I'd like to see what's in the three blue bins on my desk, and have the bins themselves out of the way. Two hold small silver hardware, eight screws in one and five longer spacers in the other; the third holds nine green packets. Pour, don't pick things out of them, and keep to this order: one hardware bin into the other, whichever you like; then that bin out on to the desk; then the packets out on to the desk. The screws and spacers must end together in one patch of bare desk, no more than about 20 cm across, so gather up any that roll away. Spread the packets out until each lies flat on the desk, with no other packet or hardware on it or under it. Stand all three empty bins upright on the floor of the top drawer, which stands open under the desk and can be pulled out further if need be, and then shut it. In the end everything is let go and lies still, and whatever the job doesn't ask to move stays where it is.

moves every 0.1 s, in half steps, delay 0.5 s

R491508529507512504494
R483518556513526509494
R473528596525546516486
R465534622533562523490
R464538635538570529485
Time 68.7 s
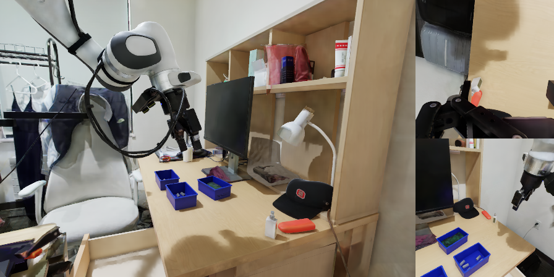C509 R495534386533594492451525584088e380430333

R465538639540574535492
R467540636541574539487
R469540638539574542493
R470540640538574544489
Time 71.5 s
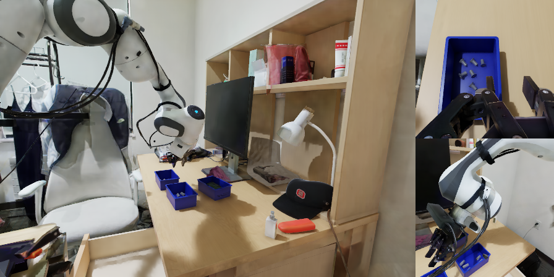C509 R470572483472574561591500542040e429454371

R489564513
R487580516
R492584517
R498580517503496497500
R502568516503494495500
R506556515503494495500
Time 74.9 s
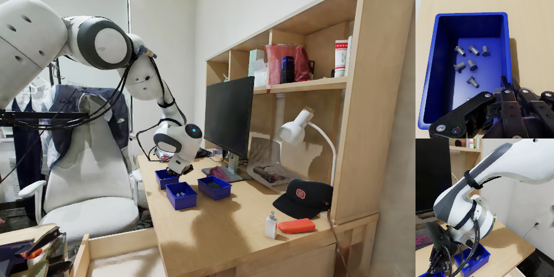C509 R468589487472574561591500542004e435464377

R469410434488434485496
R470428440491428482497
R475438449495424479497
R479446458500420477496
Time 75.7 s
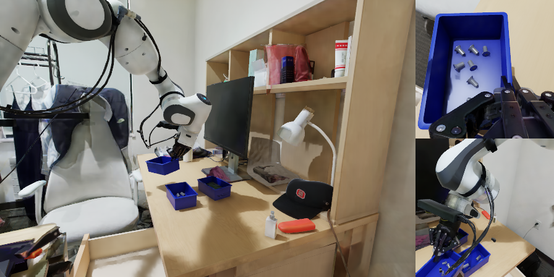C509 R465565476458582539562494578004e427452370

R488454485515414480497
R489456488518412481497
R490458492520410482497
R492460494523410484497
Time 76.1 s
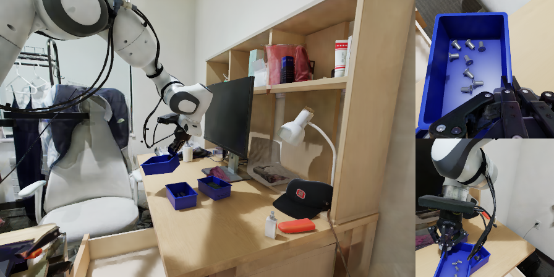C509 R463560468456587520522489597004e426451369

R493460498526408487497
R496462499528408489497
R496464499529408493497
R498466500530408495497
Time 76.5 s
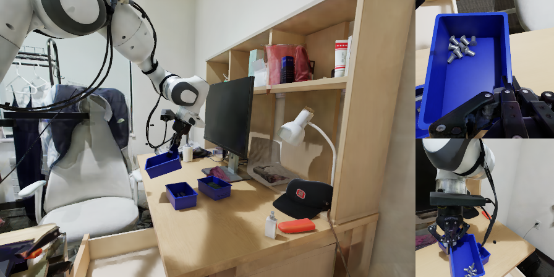C509 R463556464460592505476484596004e425450369

R499468502531406498497
R500472506531406500497
R498476509532406504497
R497486513528416505497
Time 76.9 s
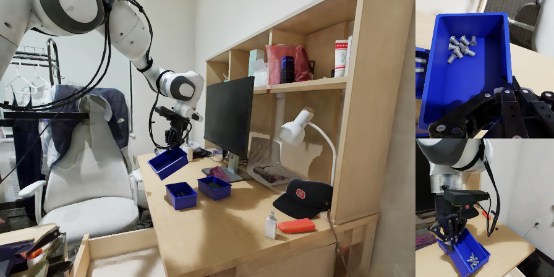C509 R462553462465594499438478576004e423449369

R498494515525426508497
R499496519518452506497
R499496521514474505497
R500492523509488504497
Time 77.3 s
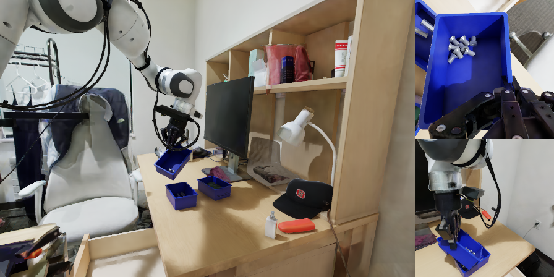C509 R463551461469595495409471529004e424448368

R500486523509494502497
R500484523507496502497
R498484523507498502497
R499486519
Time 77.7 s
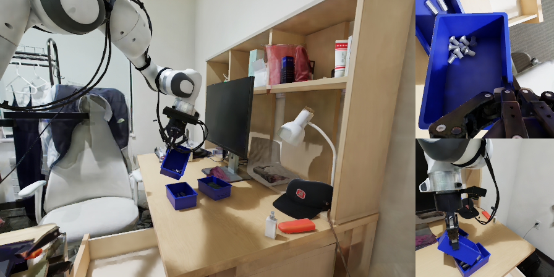C509 R463552459468595493406468494004e425449367

R501492512
R501498506
hold
hold
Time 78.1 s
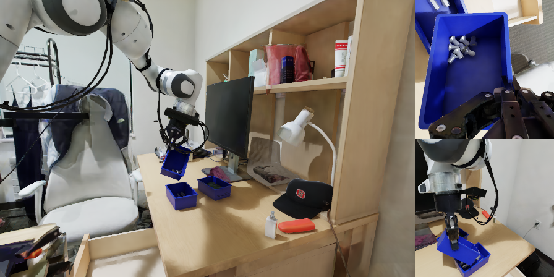C509 R462552460468594493406467490004e426449367

hold
hold
hold
hold
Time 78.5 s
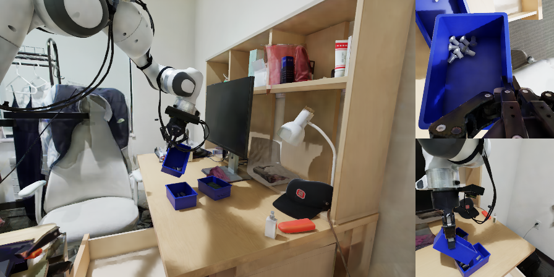C509 R463550462467594495406467490004e427450367

R502498493513502503497
R507498486524502506497
R512502474541506514497
R517506461551508516497
R518506448554508519497
R516506440554508519497
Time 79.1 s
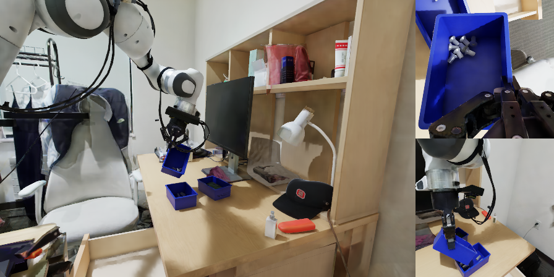C509 R463550462467594495406466489004e427450367

R512506441550508518497
R511508448547508515497
R510506452545508513497
R511504456543508514497
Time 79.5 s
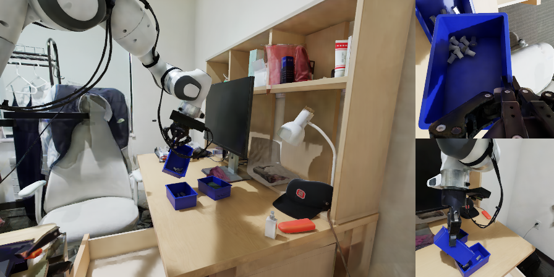C509 R465550462459591510410461484004e428449362

R512500458541506514497
R511496456541506516497
R510496458542504518497
R512498460542504520497
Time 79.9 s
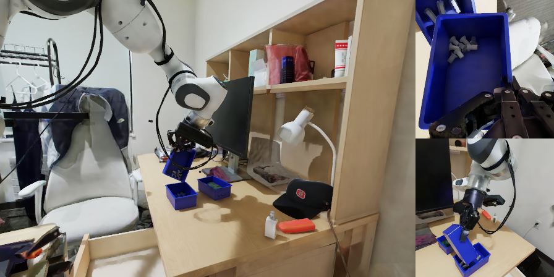C509 R469550453446576535416454472004e430446352

R513502462543504522497
R513504464543504524497
R516506465546506525497
R518508466546506525497
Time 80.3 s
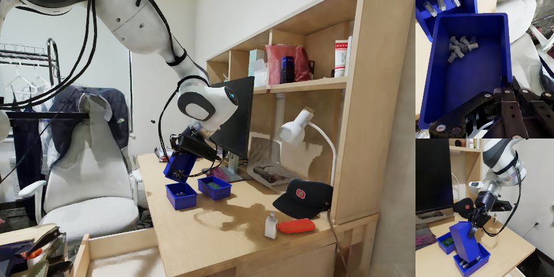C509 R472550447441563551419454463004e433447346

R521508470543506524497
R523508476541504523497
R520506489529504515497
R515504500519504510497
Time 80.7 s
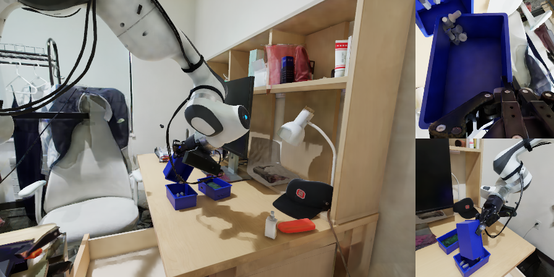C509 R474550441436548560423454455004e438449341

R508500508510504506497
R504494509505504503497
R502494508
R501494506
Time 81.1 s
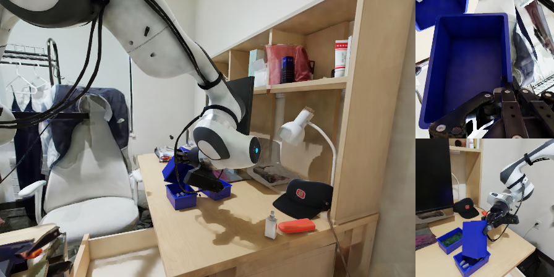C509 R476552434432525569429456445004e447457334

hold
hold
R496504499
R495504497
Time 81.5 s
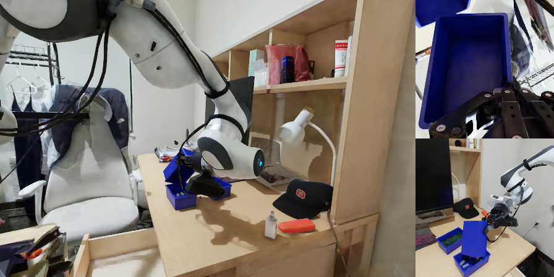C509 R477552433431519570430457443004e450462332

R495506497
R495506497
R497504497
R497502497
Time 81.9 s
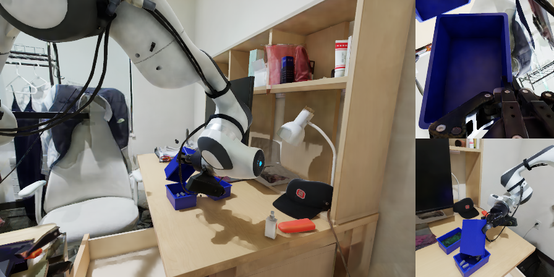C509 R478551434432518571429457443004e450462332

hold
hold
hold
hold
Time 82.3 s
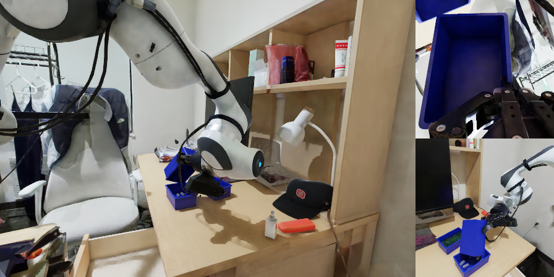C509 R478552434432518571429457444004e450462332

hold
hold
hold
hold
hold
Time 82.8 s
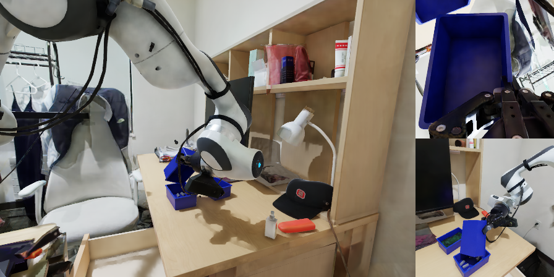C509 R477552434432518571429457444004e450461332

R502484501
R502466501
R499448494482494492497
R492434485465488484497
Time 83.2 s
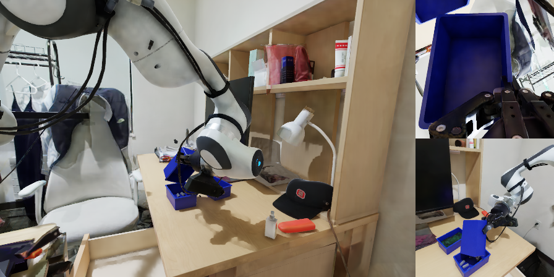C509 R477552434432518571429457444004e450461332

R481442466445482477497
R469456450430478470497
R458476434424476468497
R452494424421476466497
R445516413424476468497
R441532408424476470497
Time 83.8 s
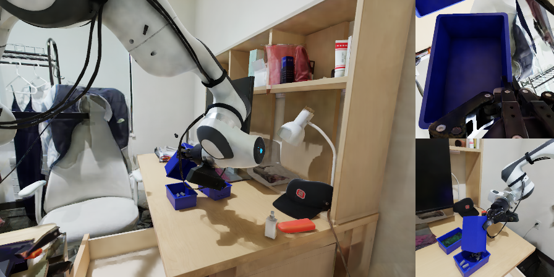C509 R478547434432523570428457445004e447457333

R439548406428478467497
R437556409429480464497
R441566414431484458497
R444572419434486451497
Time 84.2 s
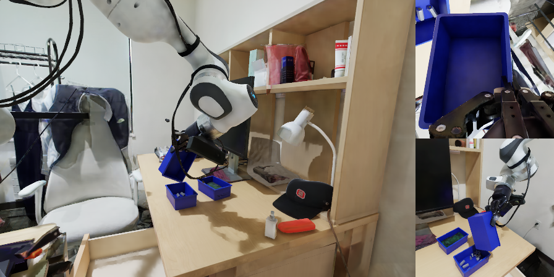C509 R472542426431557545427451452004e431444339

R446576425438486444497
R445578429440486441497
R446582435443484438497
R449586439446484435497
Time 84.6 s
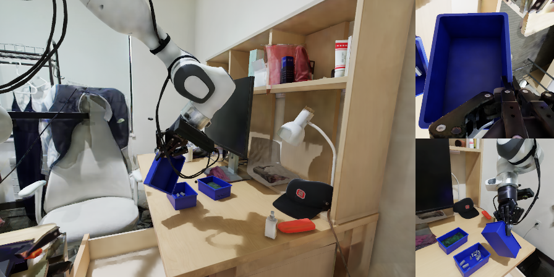C509 R463546415436575516427446459004e420438344

R451594446452484434497
R455600452457484435497
R457612461463482435497
R460622471468482438497
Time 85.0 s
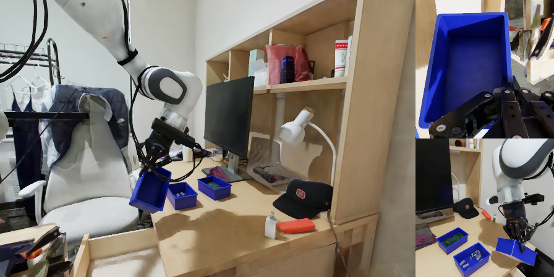C509 R452558402457588480417452470004e406434347

R465644490478484446497
R467664508488486452497
R478684526497490464497
R484698535501494471497
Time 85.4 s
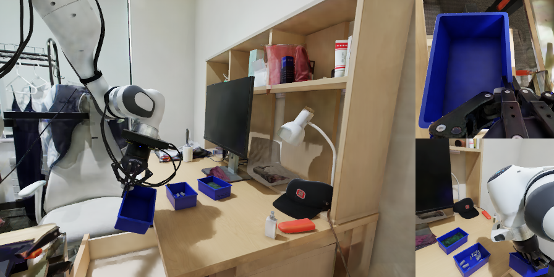C509 R442571390487586452408471473004e401434350

R491692539504498484497
R495682547506502492497
R498634548507502496497
R500590548508502498497
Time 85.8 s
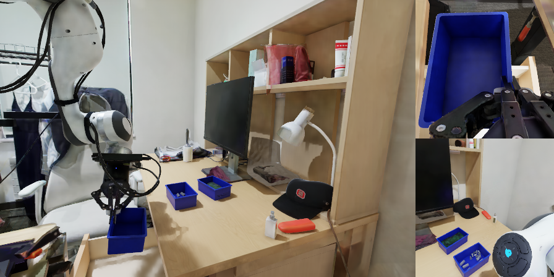C509 R438585382516577438406492467004e408437356

R500554548510502498497
R501532545510500498497
R500522541509500496497
R499520537509498496497
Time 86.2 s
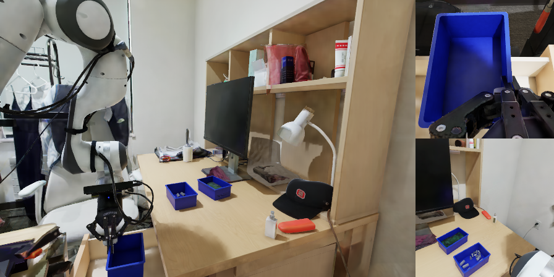C509 R436608380527572436407502463004e427453371

R495520530508500498497
R491518521
R491512513
R495508505
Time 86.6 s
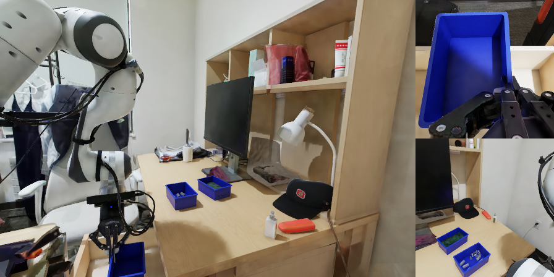C509 R436617382526572435407501464004e433461376

hold
hold
R501496498
R501496498
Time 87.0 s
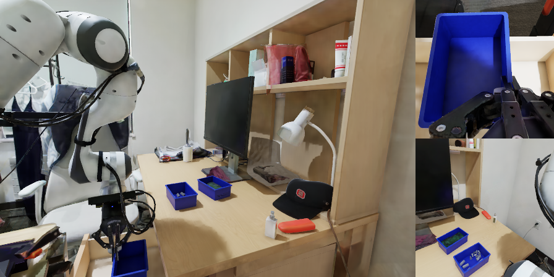C509 R437619386528573438407504464004e433463377

R500496498
R500496498
R500496498
R500496498
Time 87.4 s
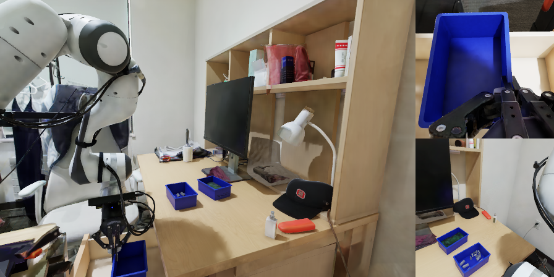C509 R436620387527574438407504464004e434464378

R500496498
R499496496
R499514496
R501532496500496500497
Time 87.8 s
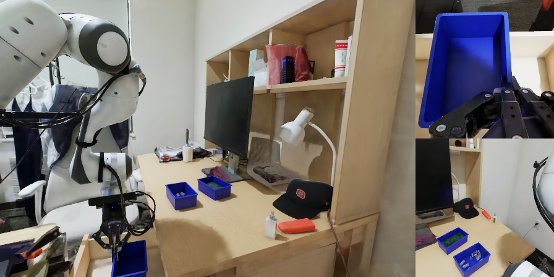C509 R436620387527574438407504465004e434464377

R499556496
R499576496
R500586498
R502592501
R508590506
R514586507
R520578507
R525572508
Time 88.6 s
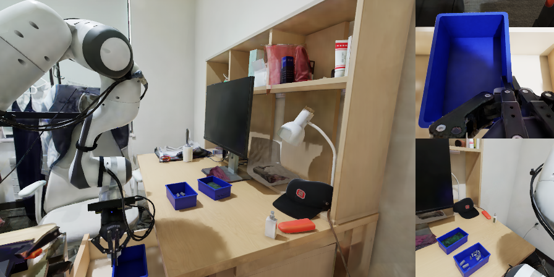C509 R436625386527575439407503462004e436467379

R527564508
R527558508
R522550505
R517542504
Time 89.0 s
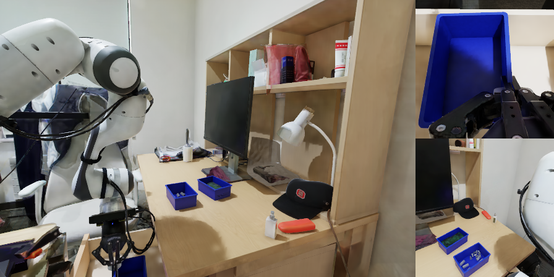C509 R436635386527575439407503462004e439476383

R513532501
R510524499
R510518499499500496517
R510516498499500496517
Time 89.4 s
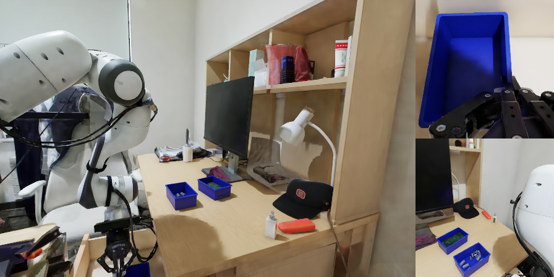C509 R438641387526575439407503463004e441482385

R506514499499500496515
R502510500500500498507
R500508500
hold
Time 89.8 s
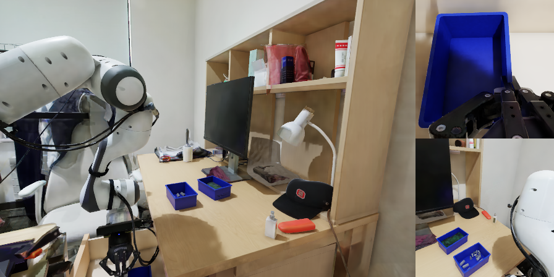C509 R440645387526575439407503463004e442486386

hold
hold
hold
hold
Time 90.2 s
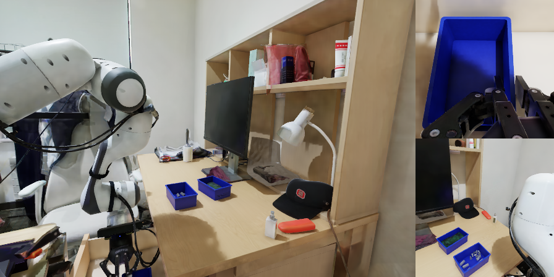C509 R441647387528574439407504463021e441487387

hold
R500484498
R500470498
R491454496
R482438492
R465428484
R453424477
R465384484
R480348495
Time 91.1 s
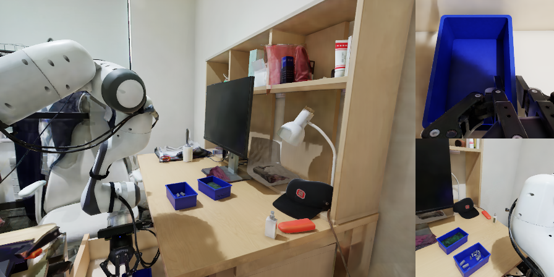C509 R441647388528574439407505463021e441487388

R508318516500502502500
R530300529
R546298542499496504500
R552306549500494506500
